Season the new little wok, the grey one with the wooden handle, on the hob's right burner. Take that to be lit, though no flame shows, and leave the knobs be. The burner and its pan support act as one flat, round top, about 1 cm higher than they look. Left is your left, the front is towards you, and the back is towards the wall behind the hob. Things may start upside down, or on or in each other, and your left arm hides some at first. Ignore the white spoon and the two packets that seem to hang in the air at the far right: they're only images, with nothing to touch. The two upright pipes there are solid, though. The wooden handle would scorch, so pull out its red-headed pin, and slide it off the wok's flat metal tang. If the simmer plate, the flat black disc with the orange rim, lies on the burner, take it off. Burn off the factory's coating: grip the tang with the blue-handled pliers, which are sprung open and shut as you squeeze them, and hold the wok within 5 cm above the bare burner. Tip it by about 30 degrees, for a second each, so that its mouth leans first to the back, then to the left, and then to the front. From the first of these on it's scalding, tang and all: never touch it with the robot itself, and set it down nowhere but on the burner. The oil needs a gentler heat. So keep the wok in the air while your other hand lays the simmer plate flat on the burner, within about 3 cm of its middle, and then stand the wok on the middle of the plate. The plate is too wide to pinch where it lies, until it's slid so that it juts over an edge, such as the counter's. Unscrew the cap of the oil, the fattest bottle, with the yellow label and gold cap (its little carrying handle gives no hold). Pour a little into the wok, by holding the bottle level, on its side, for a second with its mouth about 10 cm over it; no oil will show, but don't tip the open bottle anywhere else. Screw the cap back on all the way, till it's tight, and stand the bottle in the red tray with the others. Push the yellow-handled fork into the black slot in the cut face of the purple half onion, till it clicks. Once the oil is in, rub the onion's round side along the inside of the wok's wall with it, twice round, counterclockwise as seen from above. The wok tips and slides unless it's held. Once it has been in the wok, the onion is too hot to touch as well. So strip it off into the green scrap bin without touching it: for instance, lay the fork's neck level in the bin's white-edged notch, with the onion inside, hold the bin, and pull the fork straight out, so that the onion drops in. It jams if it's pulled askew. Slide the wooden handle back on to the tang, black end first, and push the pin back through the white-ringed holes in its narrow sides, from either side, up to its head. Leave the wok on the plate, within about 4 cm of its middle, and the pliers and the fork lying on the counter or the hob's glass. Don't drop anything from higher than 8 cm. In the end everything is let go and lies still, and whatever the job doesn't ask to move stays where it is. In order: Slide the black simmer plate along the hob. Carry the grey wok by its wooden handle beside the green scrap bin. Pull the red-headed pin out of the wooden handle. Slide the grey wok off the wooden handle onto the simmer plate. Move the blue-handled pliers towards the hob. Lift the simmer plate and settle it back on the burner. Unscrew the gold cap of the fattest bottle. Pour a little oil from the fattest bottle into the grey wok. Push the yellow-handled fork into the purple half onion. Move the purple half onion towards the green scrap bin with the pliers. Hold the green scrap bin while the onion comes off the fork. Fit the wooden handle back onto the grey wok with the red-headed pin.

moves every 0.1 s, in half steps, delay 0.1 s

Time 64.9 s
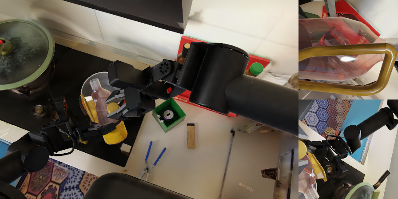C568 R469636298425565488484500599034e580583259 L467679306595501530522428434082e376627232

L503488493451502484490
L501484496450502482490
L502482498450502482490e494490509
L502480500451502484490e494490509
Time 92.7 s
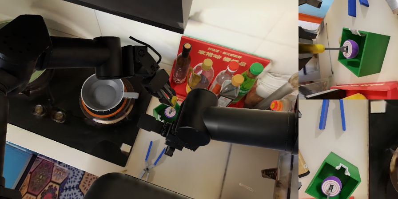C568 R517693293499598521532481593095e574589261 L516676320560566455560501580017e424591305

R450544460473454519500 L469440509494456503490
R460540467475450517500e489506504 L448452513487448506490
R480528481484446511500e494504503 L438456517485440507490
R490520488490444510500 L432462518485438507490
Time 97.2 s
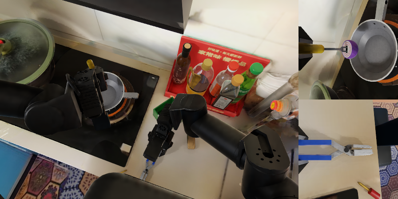C568 R502718283483592464410500544031e557621254 L449653339482567572403500475017e382584286

R498470500
R496442501
R497424505496514503490
R499422504492528501490
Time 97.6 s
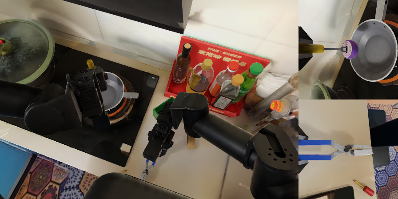C568 R501712282482591464411501546031e562619254 L449653339482567572403500475017e382584286

R501434506489548498490
R497446509489564498490
R504452532513562496490
R507454554535554490490e558464486
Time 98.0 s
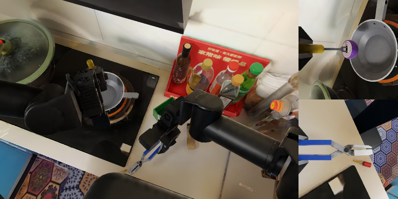C568 R502700285472591469435506575031e575616250 L449653339482567572403500475017e382584286

R508454570552540485490e537456502
R514458579563528479490
R514462577565524478490
R511464573566522480490
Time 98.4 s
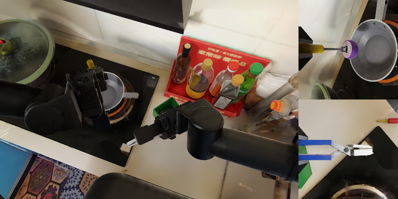C568 R506693301480597514459479589031e582610249 L449653339482567572403500475017e382584286

R512464567568514484490
R515466560569508488490e482502511
R523470551570500492490e494506499
R526466546572492491490
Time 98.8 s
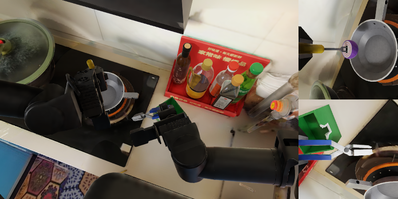C568 R510685317493578562465440572031e579612250 L449653339482567572403500475017e382584286

R535470537568488494490
R541478527566484494490
R541482523560484495490
R536488520552484495490
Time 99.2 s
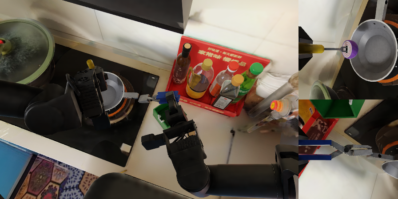C568 R516676326487537592457414529031e582617245 L449653339482567572403500475017e382584286

R505502515532492496528
R482514511512498498528
R468504506504498501524
R486498502502498502506
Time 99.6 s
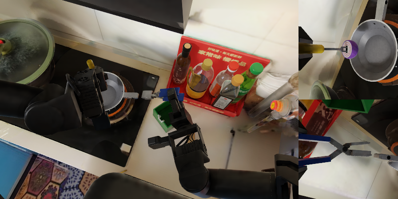C568 R517676329483519597454412509056e581622241 L449653339482567572403500475017e382584286

hold
hold
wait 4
R491500495500502500500
R482500491498506500500
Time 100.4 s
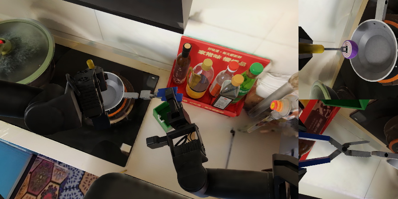C568 R516676329483518597455411508060e580623241 L449653339482567572403500475017e382584286

R472506493
R469508497
R474510503
R474510505
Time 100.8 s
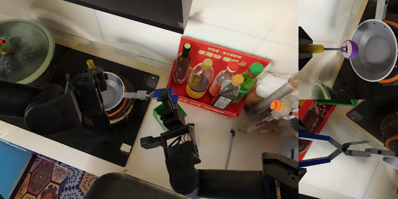C568 R511677328485518597455411510060e576625242 L449653339482567572403500475017e382584286

R474510505e479520494
R476510504e480522491
R487512498501500504489 L499520496
R495508497501500508489 L498538490
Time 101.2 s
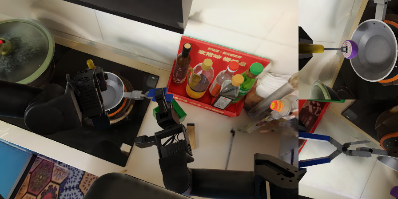C568 R507678329485518597455411510059e572628242 L449653339482567572403501475017e382585286

R505508495502500512481 L497554482
R509510494500502512485 L499556482
R509514494500502512460 L499552482500500500490
R505512495502500514460 L499546484
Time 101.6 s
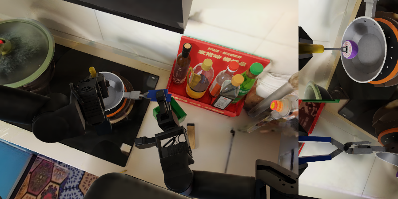C568 R507679329483515597462408508039e573631238 L449662337482566573403501475017e384588288

R505514495499502508465 L498530488
R502506498500502502465 L499512494
R500500502500500500465
hold
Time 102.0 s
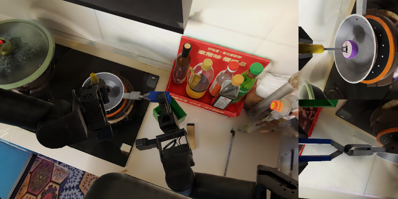C568 R508681328483514597467406508036e573633235 L449667335482566573403501475017e386590288

hold
hold
hold
L493508483
L488518466
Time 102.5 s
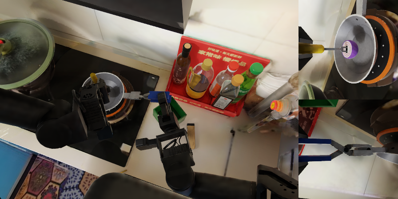C568 R508681328483514597467406508036e573633235 L449667335482566573403501475017e386591288

L494524452
L504522453
L530514460
L545510470
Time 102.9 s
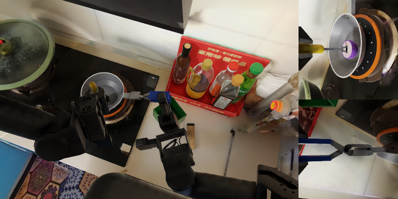C568 R508681328483514597467406508036e573633235 L449670327481566573403501474017e387594289

L557504500
L559504524
L550500542
L544498551
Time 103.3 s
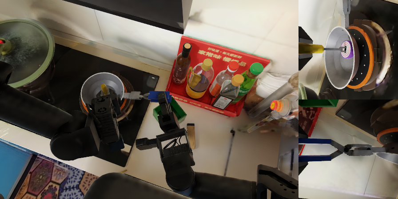C568 R508681328483514597467406508036e573633235 L458671328481567572403500474017e396597294

L529496560
L518494566
L502492567
L489492567e499476504
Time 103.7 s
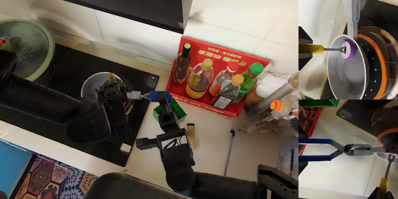C568 R508681328483514598466406508036e573633235 L462672339481567572403500475017e399595297

R496500499 L472492562e486474498
R496500499 L459490556
R496500499 L444494542
L437496531
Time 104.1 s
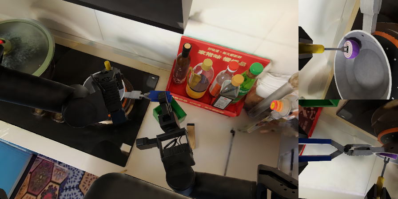C568 R508681328483514597467406508036e573633235 L458671350483567573403501476017e396591296

L429498514
L428498505
L432498485
L437498475
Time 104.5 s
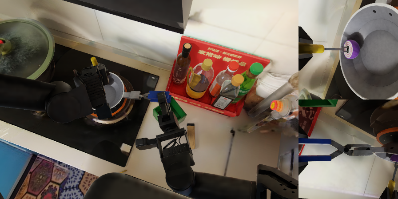C568 R507681328483514597467406508036e573633235 L445671352482566573403501475017e387589290

L446500461
L453500451
L468502443
L477502437
